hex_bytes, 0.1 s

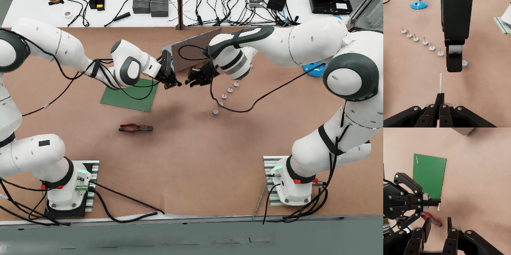R 6 883 624, -70 72 -4, 72 70 2, 32. L -47 918 644, 71 71 0, 0 -1 -100, 2. Camera 1076, 2 91 40, 100 -2 0

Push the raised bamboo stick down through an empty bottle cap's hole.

7FD802808800800800A2780C808803800800800FFF
